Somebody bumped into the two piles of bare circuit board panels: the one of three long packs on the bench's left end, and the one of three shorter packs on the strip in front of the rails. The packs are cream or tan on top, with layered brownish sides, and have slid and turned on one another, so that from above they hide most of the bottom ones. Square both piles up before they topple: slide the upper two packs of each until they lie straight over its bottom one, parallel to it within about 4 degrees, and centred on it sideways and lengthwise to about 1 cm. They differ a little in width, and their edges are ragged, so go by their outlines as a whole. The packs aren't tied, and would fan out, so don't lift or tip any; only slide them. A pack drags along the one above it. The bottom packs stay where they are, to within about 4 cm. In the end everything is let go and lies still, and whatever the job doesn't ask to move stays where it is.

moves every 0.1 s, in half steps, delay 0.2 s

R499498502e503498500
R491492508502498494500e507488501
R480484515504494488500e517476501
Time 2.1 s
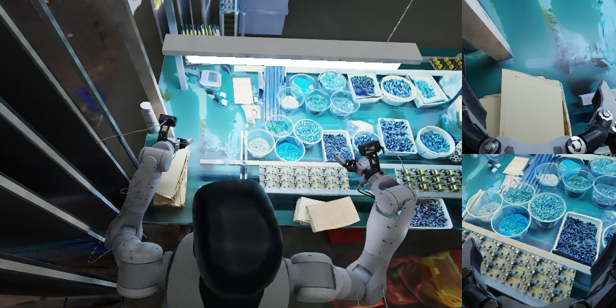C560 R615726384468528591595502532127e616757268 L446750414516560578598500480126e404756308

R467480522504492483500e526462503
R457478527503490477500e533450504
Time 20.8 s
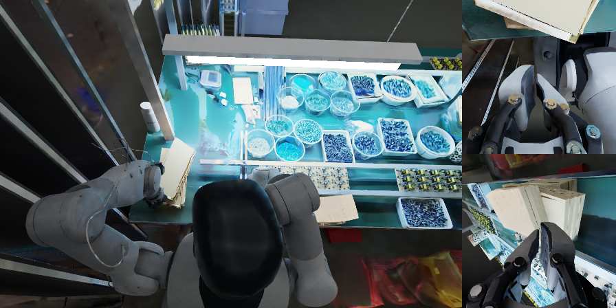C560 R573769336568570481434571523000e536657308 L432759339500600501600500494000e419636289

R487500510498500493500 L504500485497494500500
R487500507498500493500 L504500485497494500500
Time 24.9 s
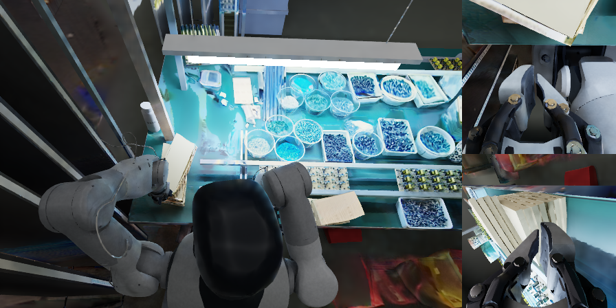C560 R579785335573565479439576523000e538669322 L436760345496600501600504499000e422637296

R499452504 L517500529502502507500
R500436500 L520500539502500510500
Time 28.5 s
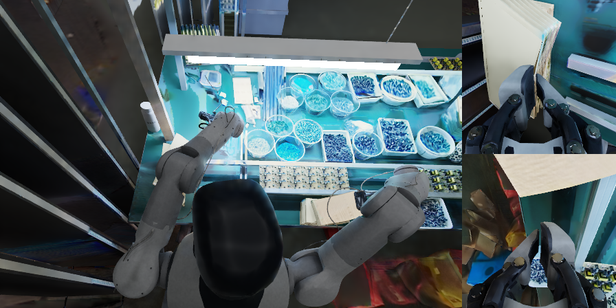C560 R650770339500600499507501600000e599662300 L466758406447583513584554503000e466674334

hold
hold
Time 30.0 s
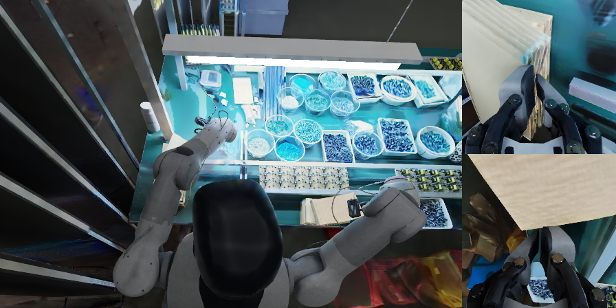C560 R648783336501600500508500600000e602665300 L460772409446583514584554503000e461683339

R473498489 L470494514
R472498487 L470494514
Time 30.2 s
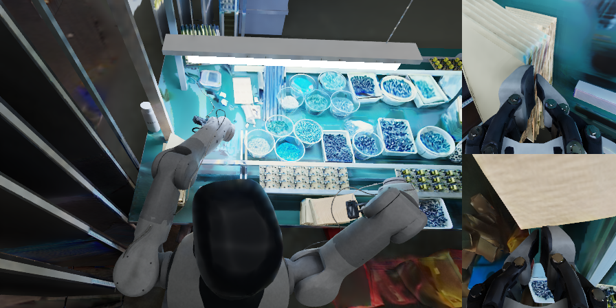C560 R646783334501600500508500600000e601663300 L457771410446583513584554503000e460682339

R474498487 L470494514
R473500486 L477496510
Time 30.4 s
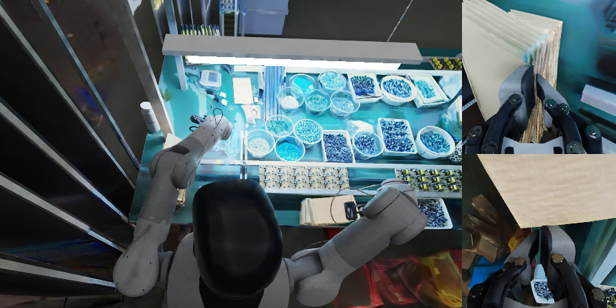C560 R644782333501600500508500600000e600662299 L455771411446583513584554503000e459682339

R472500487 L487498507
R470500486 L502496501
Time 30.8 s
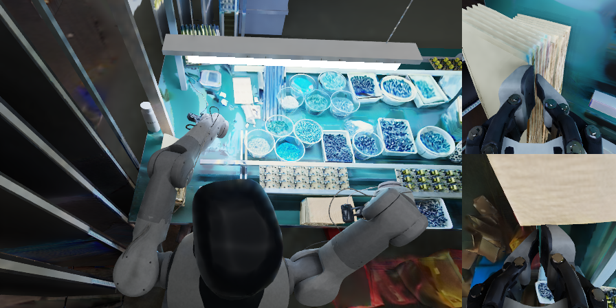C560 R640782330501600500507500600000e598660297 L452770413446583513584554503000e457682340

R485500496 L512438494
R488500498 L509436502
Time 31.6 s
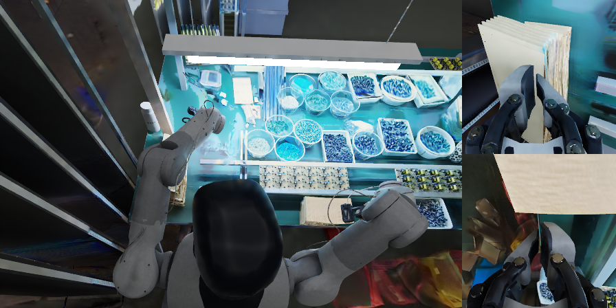C560 R639778330499600499508501600000e597658296 L452760415453586520587549493000e452673337

R472480500501500498540 L485496529501520486500
R444488499498500499540 L482494529501520486500
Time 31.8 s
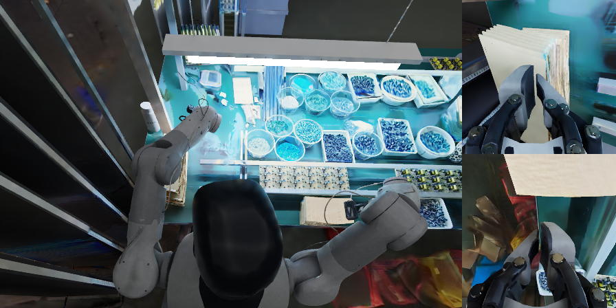C560 R639773331499600500507500600000e595656294 L451760416456587521588546489000e449672338

R430484500498500499540 L485496524500518487500
R436484500500498500540 L489496520500514490500
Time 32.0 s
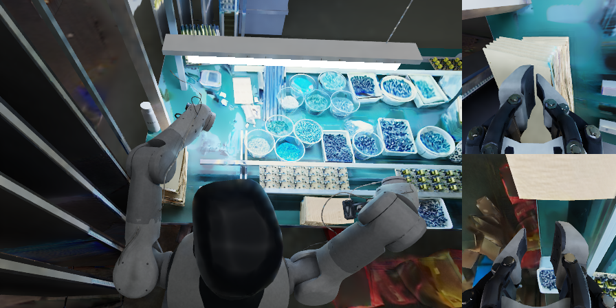C560 R636770331500600500508500600034e591653293 L449760420464590525589541481000e445671338

R436486497500498500540 L491496521500514490500
R430486497500500500540 L490496525502516488500
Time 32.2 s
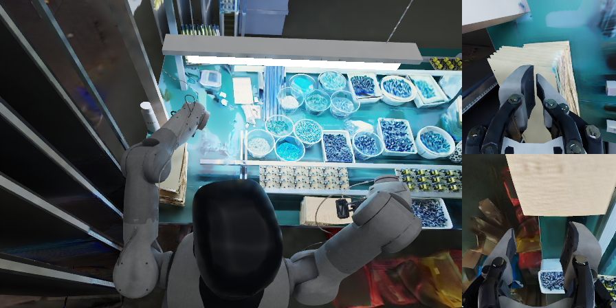C560 R630769331500600500508500600053e588651292 L448760422468591527589538476000e442671338

R436486500500498500540 L487498523502514491500
R437486498500498500531 L488500521500514490500
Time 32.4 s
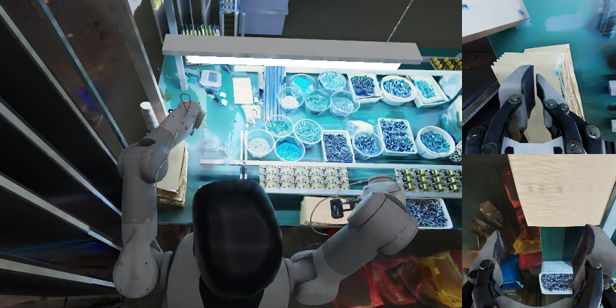C560 R623768330500600500508500600089e583649291 L447759424474592529589535470000e439671338

R432484499498500499516 L488500524500516490500
R437486498498498499505 L487498523500512490500
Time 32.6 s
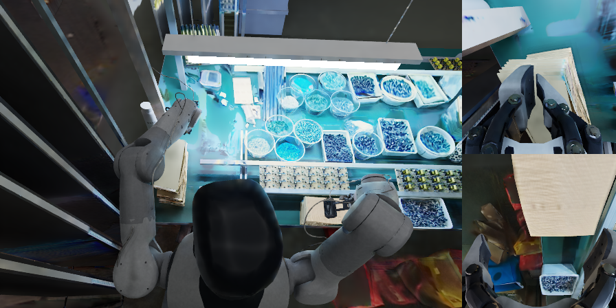C560 R616766331500600500508500600116e578647289 L446759427478593531588532465000e437671338

R437486498 L488498521500512490500
R436486497 L487498523502514488500
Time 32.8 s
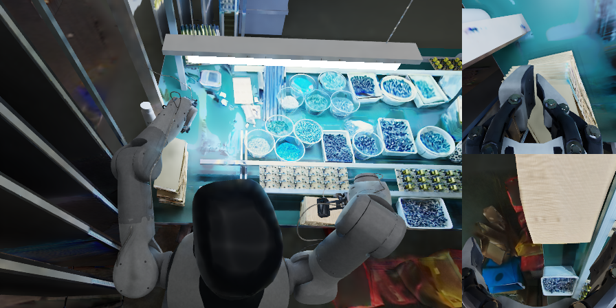C560 R610765331500600500509500600126e574645288 L445759429483593532587529460000e435672338

R440486498 L488498521503514490500
R466492498 L493500512502508494500
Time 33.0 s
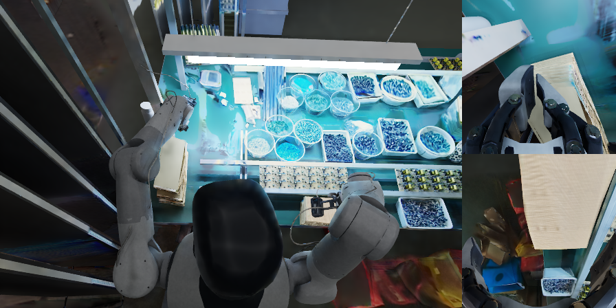C560 R603764330500600500508500600126e569644287 L444759431488594532586526456000e433673339

R473494499 L495500509499506494500
R471494497 L496500512499506494500
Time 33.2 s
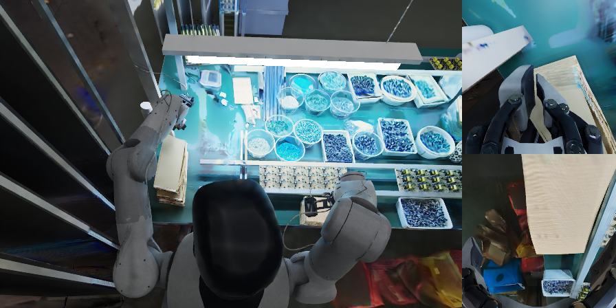C560 R598762330500600500508500600126e565643286 L443759433492594534585524453000e431674339

R470492499 L493498512501506496500
R476494498 L495500509501506496500
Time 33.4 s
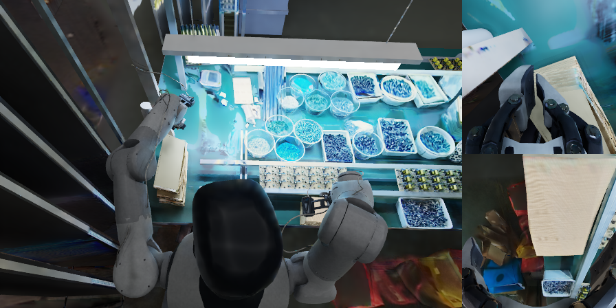C560 R595762330500600500508500600126e563643285 L443759433494594533584523450000e430675339

R483496499 L497498507
R486496499 L497500507500502497500
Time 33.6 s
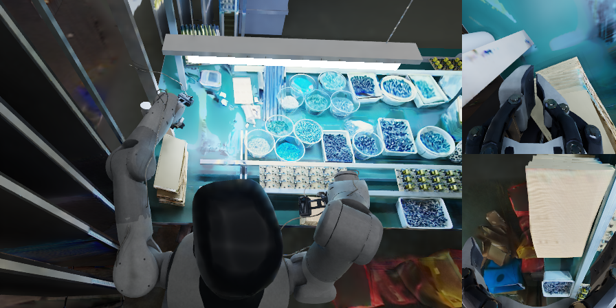C560 R593761330500600500508500600126e560643284 L442759434496594534583522448000e430676339

R486496499 L498500506500504497500
R486496499 L498500506
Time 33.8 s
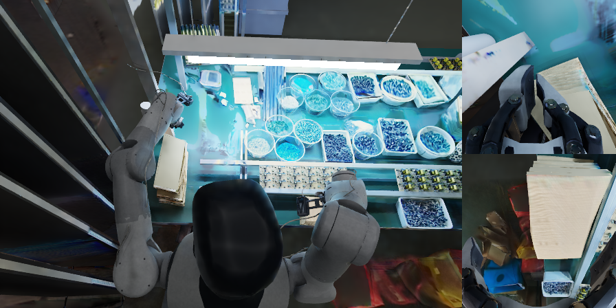C560 R591761330500600500508500600126e559643284 L441759435497594534582521448000e429676340

R487496497 L498498506501502496500
R488498498 L499498504
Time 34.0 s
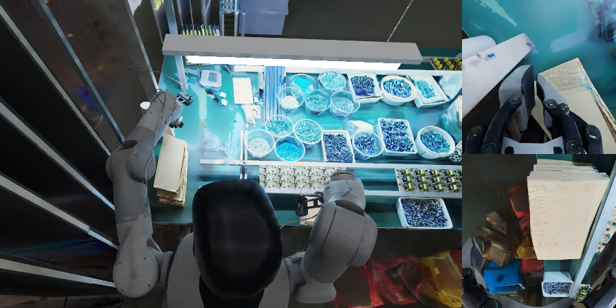C560 R590761330500600500508500600126e557642283 L441759436498594534582521446000e429677340

R494498498
Re505498494
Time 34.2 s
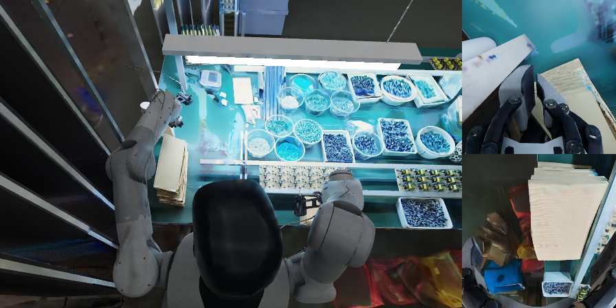C560 R588760330500600500508500600126e556642283 L441758436499594534582520446000e429677340

hold
hold
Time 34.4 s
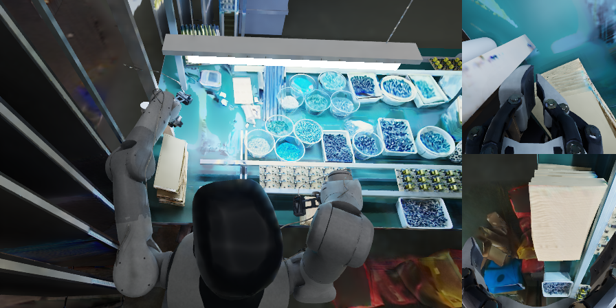C560 R588760330500600500508500600126e556642283 L441758436500594534582520446000e429678340

hold
hold
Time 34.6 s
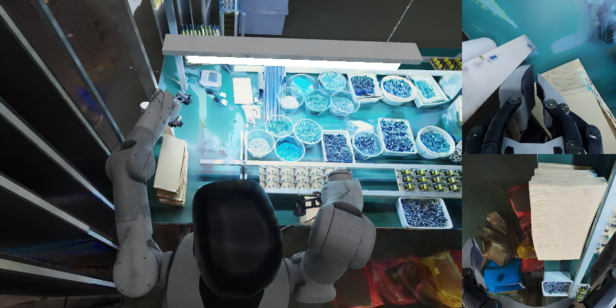C560 R588760330500600500508500600126e557642282 L441758436500594534582520446000e429678340

L498524499
L498548499
L497564495
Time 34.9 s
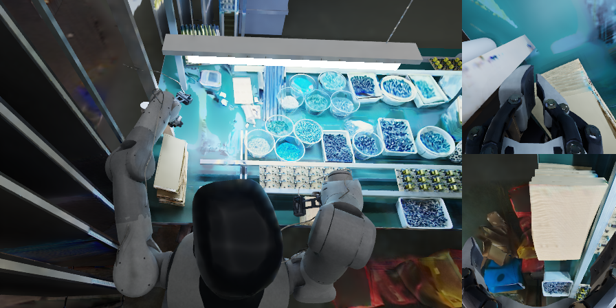C560 R588760330500600500508500600126e557642282 L441758436500594534582519446000e429678340

L497566495
L497546495
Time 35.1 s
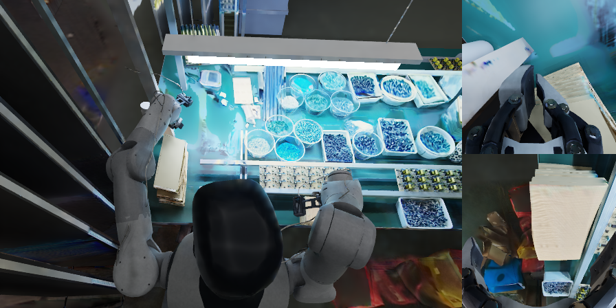C560 R588760330500600500508500600126e557642282 L441762437501594535582519446000e428679341

L497526495
L491508485
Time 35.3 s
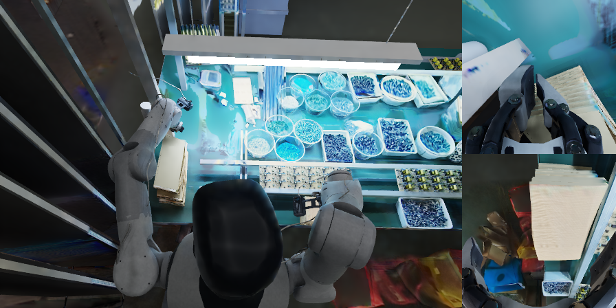C560 R588760330500600500508500600126e557642282 L441769436501594534582519446000e429682342

L484504472
L481498469
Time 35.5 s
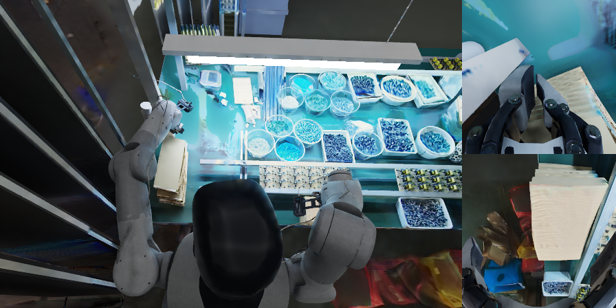C560 R588760330500600500508500600126e557642282 L441771436501594534582519446000e428683342

L484494472
L486494473
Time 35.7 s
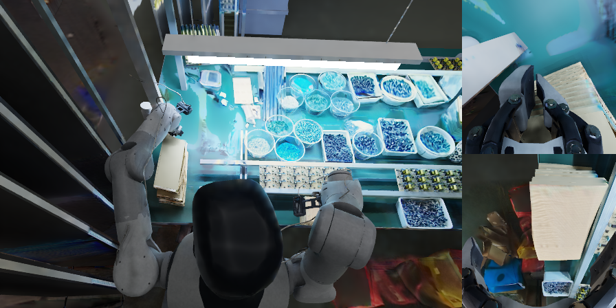C560 R588760330500600500508500600126e557642282 L440772433501594534582519446000e426680341

L484494472
L488496480
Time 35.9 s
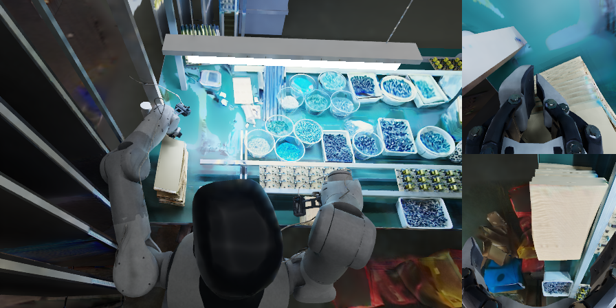C560 R588760330500600500508500600126e557642282 L438771430501594534582519446000e425677339

L492498488
L497496503
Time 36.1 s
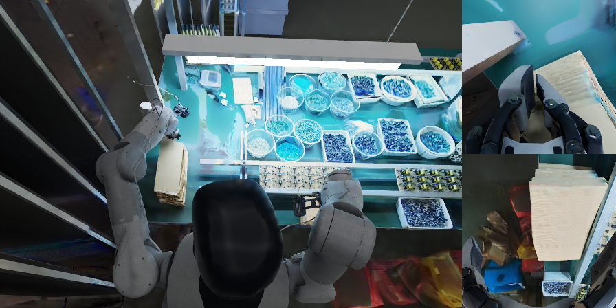C560 R588760330500600500508500600126e557642282 L438771428501594534582519446000e423676338

L503492513
L506454515
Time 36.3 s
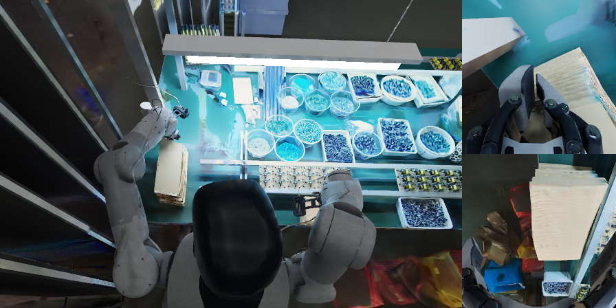C560 R588760330500600500508500600126e557642282 L437771427501594534582519446000e423675338

L508418512
L514426499497502500500
